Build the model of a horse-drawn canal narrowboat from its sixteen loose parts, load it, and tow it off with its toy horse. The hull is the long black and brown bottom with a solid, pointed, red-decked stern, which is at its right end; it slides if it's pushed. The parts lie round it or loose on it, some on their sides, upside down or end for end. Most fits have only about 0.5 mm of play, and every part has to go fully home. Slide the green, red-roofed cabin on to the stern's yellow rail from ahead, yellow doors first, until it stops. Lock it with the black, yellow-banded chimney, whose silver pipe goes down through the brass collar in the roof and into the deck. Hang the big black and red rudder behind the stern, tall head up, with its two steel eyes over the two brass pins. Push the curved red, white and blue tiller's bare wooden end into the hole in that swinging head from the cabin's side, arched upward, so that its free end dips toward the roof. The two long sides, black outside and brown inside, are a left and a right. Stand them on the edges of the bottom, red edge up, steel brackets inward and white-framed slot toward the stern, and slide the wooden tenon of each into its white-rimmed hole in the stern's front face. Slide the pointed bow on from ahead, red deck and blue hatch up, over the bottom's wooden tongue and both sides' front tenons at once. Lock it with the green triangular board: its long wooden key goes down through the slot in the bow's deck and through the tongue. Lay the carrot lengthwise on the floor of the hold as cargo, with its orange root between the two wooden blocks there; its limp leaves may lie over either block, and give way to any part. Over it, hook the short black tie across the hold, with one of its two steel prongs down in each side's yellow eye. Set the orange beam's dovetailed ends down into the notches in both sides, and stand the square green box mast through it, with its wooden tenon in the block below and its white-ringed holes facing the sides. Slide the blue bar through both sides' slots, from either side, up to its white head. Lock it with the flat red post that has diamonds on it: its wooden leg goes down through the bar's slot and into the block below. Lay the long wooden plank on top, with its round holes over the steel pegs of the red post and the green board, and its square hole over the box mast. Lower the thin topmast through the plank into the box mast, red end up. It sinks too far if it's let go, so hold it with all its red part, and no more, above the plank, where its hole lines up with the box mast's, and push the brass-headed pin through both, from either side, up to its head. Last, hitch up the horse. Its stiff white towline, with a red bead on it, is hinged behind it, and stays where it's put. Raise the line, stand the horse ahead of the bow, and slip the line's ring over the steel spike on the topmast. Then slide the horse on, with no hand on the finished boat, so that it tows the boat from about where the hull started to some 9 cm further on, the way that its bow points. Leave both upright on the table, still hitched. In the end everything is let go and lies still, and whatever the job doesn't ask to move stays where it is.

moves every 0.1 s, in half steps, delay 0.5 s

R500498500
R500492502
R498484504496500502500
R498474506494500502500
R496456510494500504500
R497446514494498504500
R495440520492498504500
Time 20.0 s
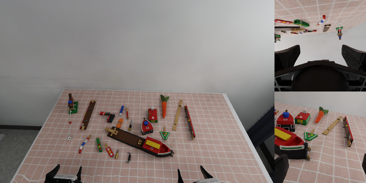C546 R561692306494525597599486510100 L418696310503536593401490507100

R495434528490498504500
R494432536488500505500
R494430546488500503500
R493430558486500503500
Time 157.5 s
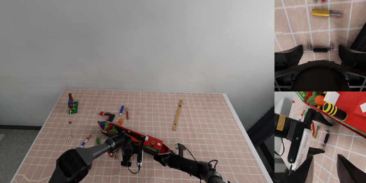C546 R524699322421546540558578523030 L488727332508600499513500599085

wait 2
L502502500500500500460
L502502500500500500460
L498502500500500500460
L496502502500500502460
L496502502500500502460
L496502500500500502460
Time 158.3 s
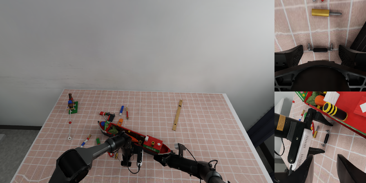C546 R524699322421546540558578523030 L488727332508600499513500599078

L496484502
L496466502
L494448502
L496430502
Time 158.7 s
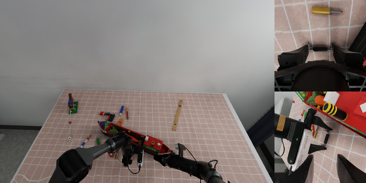C546 R524699322421546540558578523030 L489727331509600499513500599059

L500436504
L502450504
L500464504
L500470504
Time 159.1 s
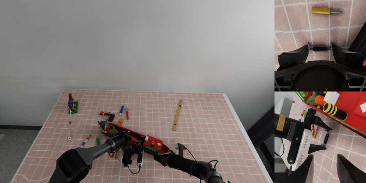C546 R524699322421546540558578523030 L489727331508600498513501599059

L500470504
L500470504
L502476504
L502484504
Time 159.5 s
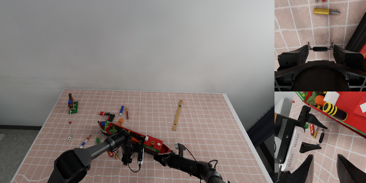C546 R524699322421546540558578523030 L489722331507600498513501599059

L500494502
hold
hold
hold
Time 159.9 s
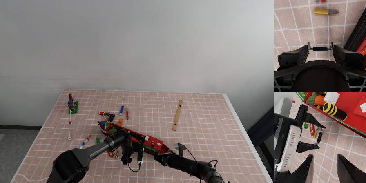C546 R524699322421546540558578523030 L489720331508600498513501599059

R473478517500488500500 L506468500505500480490
R444456535500476500500 L512436501512498459490
R416434546502468500500 L512404503521496443490
R404426547502466500500 L514386509529494435490
R396426535500468498500 L501378514537490436490
R391426527500470496500 L489376517543486438490
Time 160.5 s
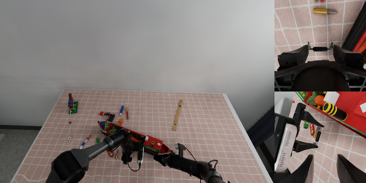C546 R523699322421546540557579523030 L489718331509600499513500599059

R397432515500474496500 L473386517543480446490
R404438511500478496500 L461396520544478454490
R440464507500488496500 L473436515529482471490
R472484505 L487472513515490485490
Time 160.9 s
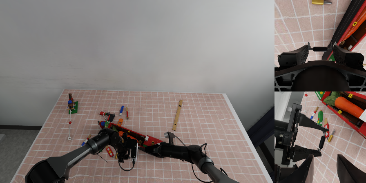C546 R510689330414545526551579534030 L489702331537592511509485598059

R494498506 L496496510504494496490
R500498508 L498504506
R500496508 L498504504
R500496506 L498504504
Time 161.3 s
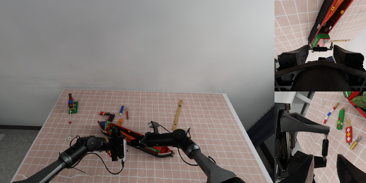C546 R493678332411545512545578543030 L485683333560572535492461592059

R500498504 L498504504
hold
hold
hold
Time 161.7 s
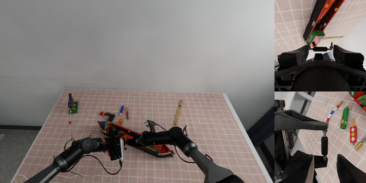C546 R490677332412546510545578543030 L484680334562568539489458590059

hold
R492502506498494510500
R483506513499488518500
R470510507499488516500
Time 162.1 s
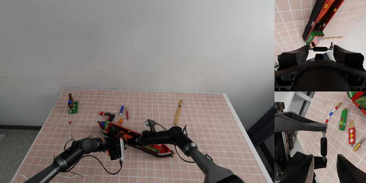C546 R491677333412546511546578543030 L484680335562568540488458590059

R468506504499494512500
R474502499500498506500
R476502499
R478502501
R478504503
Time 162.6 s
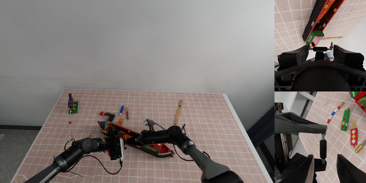C546 R489678334410543508542580543030 L484680335561568540487458590059

R480504503
R486502503
R486502503
R486502501
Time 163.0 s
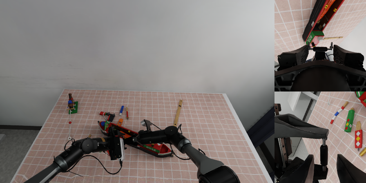C546 R485680334409541506539581543030 L484680335561568540487458590059

R488500501
R492498500
R496498502
R496498500
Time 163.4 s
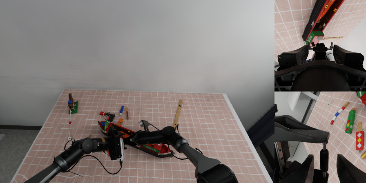C546 R483681334409541506540581543030 L484680335561568540487458590059

R496498500
hold
hold
hold
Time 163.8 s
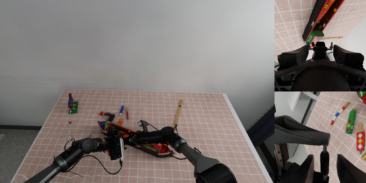C546 R482681334409541507540581544030 L484680335561568540487458590059

R500500500500498502471
R500500500500498502471
R500500498500500500486
R500498498500498500490
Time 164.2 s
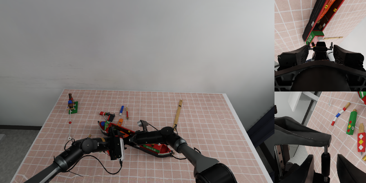C546 R481681335409540507539581544030 L484680335561568540487458590059

R502498498500498500490
R502498498500500500490
hold
hold
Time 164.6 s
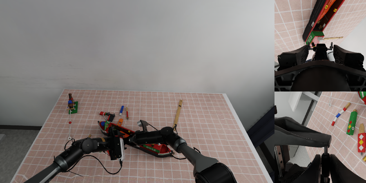C546 R481681335409540507539581544011 L484680335561568540487458590059

hold
hold
R500498498500498500514
R500498498500498500512
R500498498500500500508
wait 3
R502502502500498506500
R504504504499494514500
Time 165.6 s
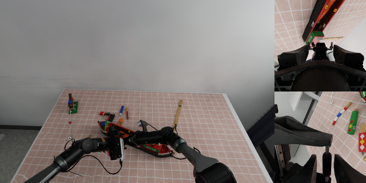C546 R481681334408540506538581544022 L484680335561568540487458590059

R502504500499490518500
R504506500497490518500
R502506500497494512500
R502506500496498506500
R502506502
R502508502
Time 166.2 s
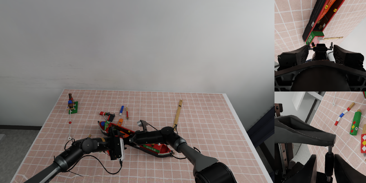C546 R481680334407536504534582546022 L484680335561568540487458590059

R502506502
R502506502
R502504502498500502478
R500502500498500500478
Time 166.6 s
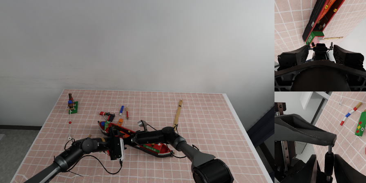C546 R481680334405531500527584547022 L484680335561568540487458590059

R500500498500500500489
R500500498500500500490
R500500498500500500490
hold
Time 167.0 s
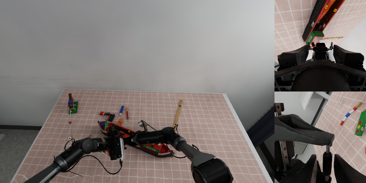C546 R481681334405530500527585546017 L484680335561568540487458590059

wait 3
L500498504502500500514
L498496508504498500514
L484482497504498500511
L469468485
L455460480500494500500
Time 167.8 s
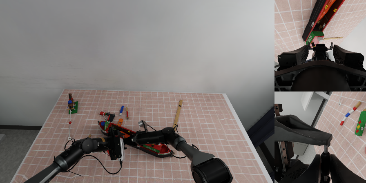C546 R481681334405530501527585545011 L484680335561568540487458590059

L447464477496492500500
R486502503487494485490 L426480494490472498500
R474506505472488467490 L408492511484456495500
R473526523459496448490 L387502520480440491500
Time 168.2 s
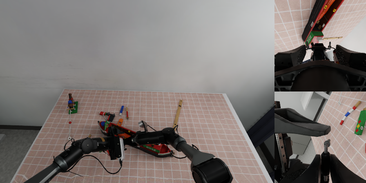C546 R481681334405530500527585545011 L483679335561567541486457589071

R480550533453506434490 L373506520477430489500
R492568548454522428490 L368508512477424487500
R503576560460534428490 L366508507479422485500
R514576571469548431490 L368508498483422483500
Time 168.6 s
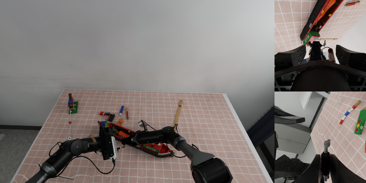C546 R480681335406533498529585543011 L473673334558567546476460589071

R520576579475556435490 L367508492485422483500
R524570583483564441490 L371506482487420483500
R528566583489570444490 L373506476489420483500
R530556575496568454490 L378506470493422482500
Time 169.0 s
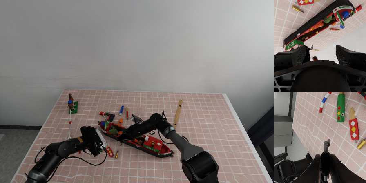C546 R477687340422562489559578522011 L453674338541570558439474575071

R529550569500562462490 L382506464497424482500
R520552549503544474490 L398506463499430484500
R514556533503528484490 L410504462501438486500
R505538518504514494490 L443502473500460492500
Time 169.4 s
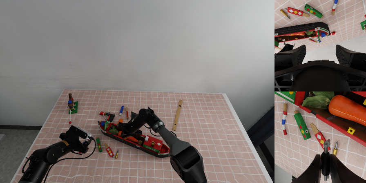C546 R480699352448585499585552492011 L431675337519572566409487540071

R499520514504508498490 L471502483500482498500
R497508512504506500490 L490502493
R496504510 L496502494
R496504510 L498500494
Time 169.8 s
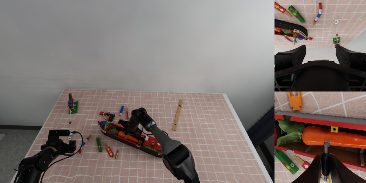C546 R484708361468594509588533466011 L413675332497573568400498498071

R496504510 L498500496
R498504508
R498502504
R500502502
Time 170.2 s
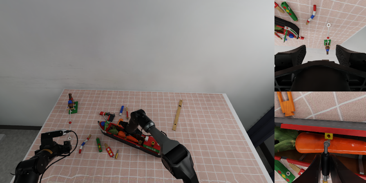C546 R484712362471595510587531463011 L408676330491573568401502485071

hold
hold
hold
R502502498498500500490
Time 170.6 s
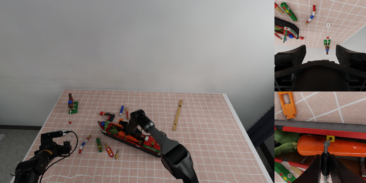C546 R484712363471595512587532462011 L408676329491573568401501486071

R502502498496498500490
R502506498
R500508498
R500506498
R500506498
R500508498
R498512498
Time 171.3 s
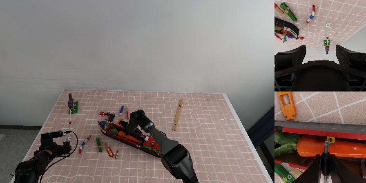C546 R484713363471595512587531462011 L408676329490573568401500486071

R498510498
R498506498
hold
hold
hold
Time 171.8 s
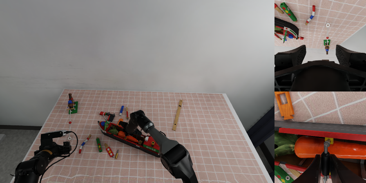C546 R484714363471595511587531462011 L408676329490573568401500486071

R498504500500500500490
R498508502504502500490
R500506502
R500504502
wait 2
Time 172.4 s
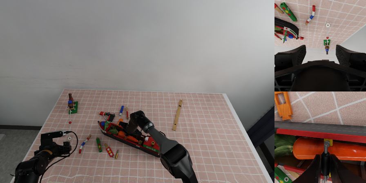C546 R484715363472595511587531462011 L408676329490573568401500486071

hold
R500500502500500500516 L508490534498504500500
R498498500500500500516 L515480569498510498500
R508478498500500500511 L527472607498514498500
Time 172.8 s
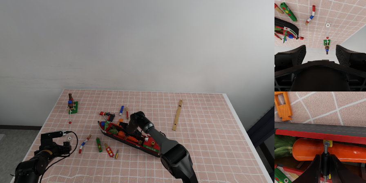C546 R484715363471595512587531462011 L408676329490573568401500486071

R516456495 L534476630496518498500
R526438493 L545486642498520498500
R530424491502500498500 L547498648498520498500
R550424502506500498500 L557512647498520498500
R567430511512500497500 L563522645498518498500
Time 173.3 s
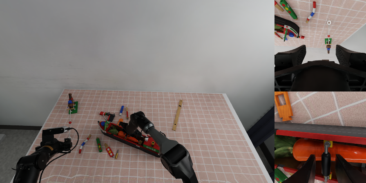C546 R484715363471595513587532462025 L409673335492573567401500489071

R591434516516500497500 L569536639496518498495
R605438515518498495500 L573546633496518498495
R619434512522498493500 L576558624498518498500
R627428508526496493500 L580566618498516498500
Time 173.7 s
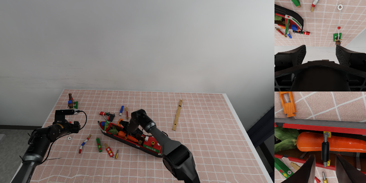C546 R486708361471595513587532462026 L415673357499576565400500499071

R636428497527496489500 L584576610498516498500
R640428489527496487500 L587582602498516498500
R641434477527498485500 L585588590498516498500
R641440469527498485500 L584590580498516498500
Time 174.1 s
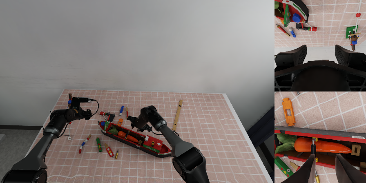C546 R500697363472594521587534464026 L425680380506579561400500510067

R638448455527498481500 L577584564498514498500
R636452447527496479500 L573580554500512498500
R631460435527496475500 L556570543500508498500
R629466428527498473500 L542562536
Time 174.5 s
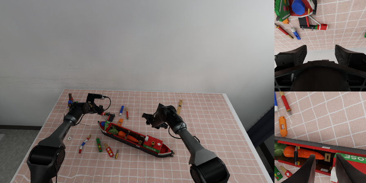C546 R521686363476591533589534470026 L437694397511580558402500519067

R622476416524498469500 L525538525
R618484410524498467500 L515514515
R607494405522498465500 L510500509
R599502401520500463500 L510494507
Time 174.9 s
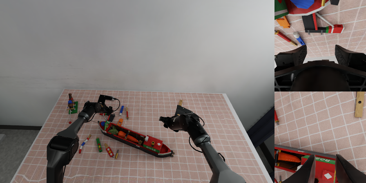C546 R544678355484587547592530475026 L448709407515582555404499527067

R584510408516500463500 L510494507
R572514414514500465500 L510496507
R543508448509500476500 L508498506
R521500477505500488500 L506502502
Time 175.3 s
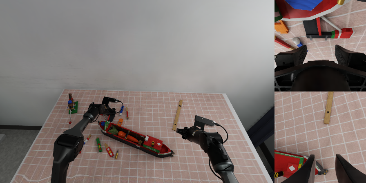C546 R564675340497581558596519479026 L451716410516583554404499529067

R508494496 L502502500
R506494500
R504494500
R502494500
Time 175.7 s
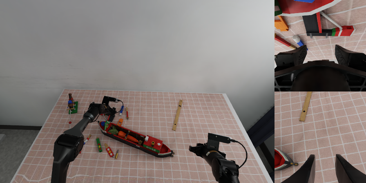C546 R577677325512575565598503479026 L452715411516582555404499529067

R502494500
R502496500
hold
hold
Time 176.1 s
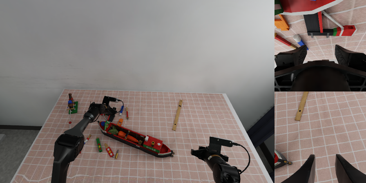C546 R579678323514573567598500479026 L452715411517582555404500529067

hold
hold
L504524508
L507546518500502500500
